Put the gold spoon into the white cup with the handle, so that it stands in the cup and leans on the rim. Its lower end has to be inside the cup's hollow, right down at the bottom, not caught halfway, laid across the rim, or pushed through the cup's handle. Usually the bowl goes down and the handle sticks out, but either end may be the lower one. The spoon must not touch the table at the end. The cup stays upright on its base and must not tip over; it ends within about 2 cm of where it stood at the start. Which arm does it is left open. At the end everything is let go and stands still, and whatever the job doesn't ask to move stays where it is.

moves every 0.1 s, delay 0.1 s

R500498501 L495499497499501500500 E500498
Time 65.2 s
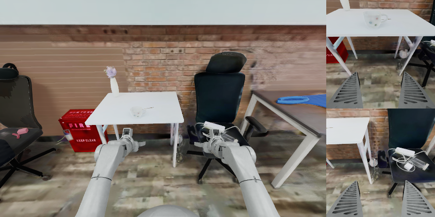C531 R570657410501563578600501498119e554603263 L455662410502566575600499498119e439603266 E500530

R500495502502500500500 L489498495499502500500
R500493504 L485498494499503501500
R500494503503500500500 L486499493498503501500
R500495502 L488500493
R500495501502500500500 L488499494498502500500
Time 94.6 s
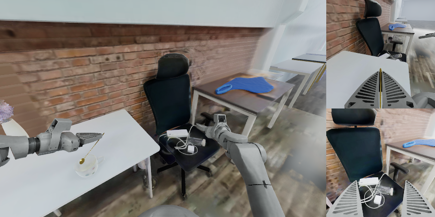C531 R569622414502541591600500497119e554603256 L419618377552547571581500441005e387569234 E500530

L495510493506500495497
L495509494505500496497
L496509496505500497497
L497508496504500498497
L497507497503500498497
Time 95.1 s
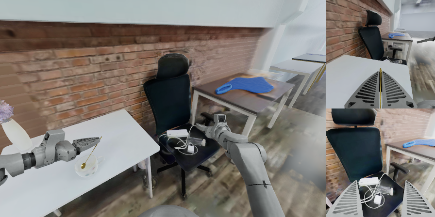C531 R569622414502541591600500497119e554603256 L417622374555535576581500441005e392575230 E500530

L498506497503500498497
L499505498503500498497
L499505499
L499505499502500499497
L499504498503500499497
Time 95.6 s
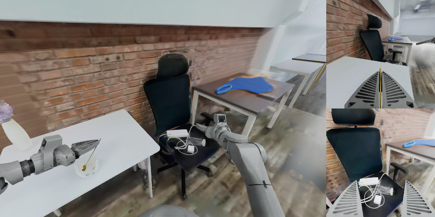C531 R569622414502541591600500497119e554603256 L416624373556530577581500441005e394578230 E500530

L499505498
L499505499502500499497
L499505499
L500505500e497497502
L501505500e496496502
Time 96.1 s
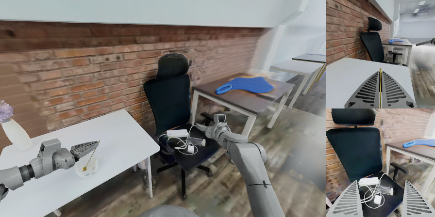C531 R569622414502541591600500497119e554603256 L415626372557526578581500441005e396580231 E500530

L499506499
L499504500
L500503501
L501503501
L501502500501500500533
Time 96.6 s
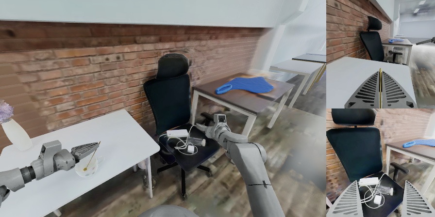C531 R569622414502541591600500497119e554603256 L415628372557526578581500441005e395579231 E500530

L501501500500500500533
L501501500500500500522e497496501
hold
hold
hold
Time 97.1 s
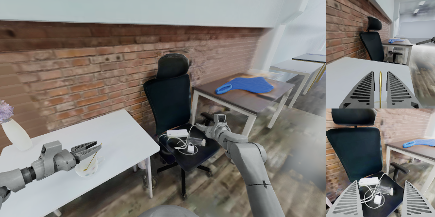C531 R569622414502541591600500497119e554603256 L415628372557525578581500441035e395578231 E500530

hold
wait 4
L498496497500500500537
L495492493500500500538
L494490492500500500520
L495491491
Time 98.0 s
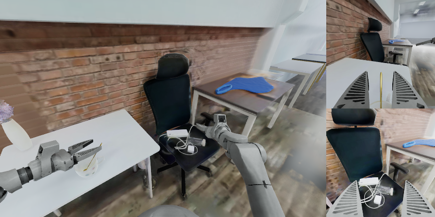C531 R569622414502541591600500497119e554603256 L414626370556525579581501442070e394577229 E500530

L496493492
L496494492
L495492492e494489493
L495491491e493488493
L494491490
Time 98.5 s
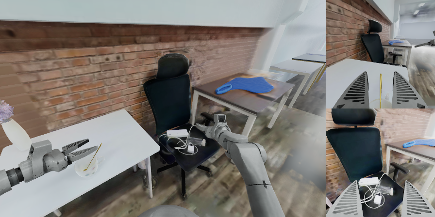C531 R569622414502541591600500497119e554603256 L411622366557525579581500442072e392574226 E500530

L494490491
L495491491
L495491490
L497494492
L497494493
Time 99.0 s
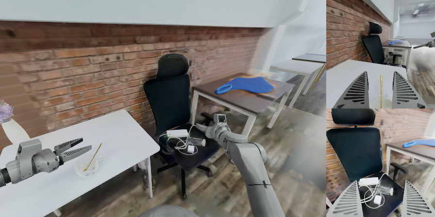C531 R569622414502541591600500497119e554603256 L408616362556525579581501442072e391570222 E500530

L495491492e494488494
L495491491e494486494
L494492490
L495490491
L496490491
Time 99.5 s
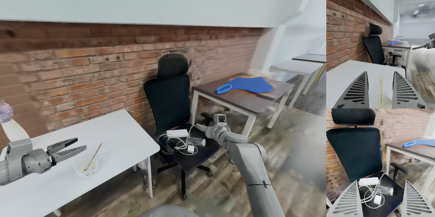C531 R569622414502541591600500497119e554603256 L405612358556525579581501442072e389566218 E500530

L495491490
L496494492
L499498496e496492499
Le496494501
hold
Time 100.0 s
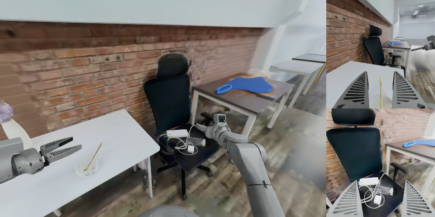C531 R569622414502541591600500497119e554603256 L403608355557525579581500441072e389563216 E500530

hold
hold
hold
hold
hold
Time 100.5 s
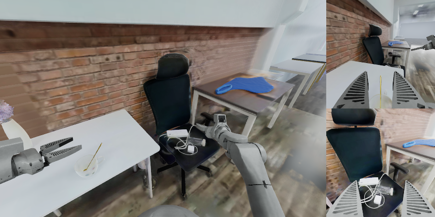C531 R569622414502541591600500497119e554603256 L403608355557525578581500441072e388562216 E500530

hold
hold
hold
hold
hold
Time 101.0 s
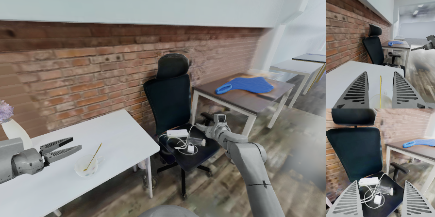C531 R569622414502541591600500497119e554603256 L403608355557525578581500441072e388562216 E500530

hold
hold
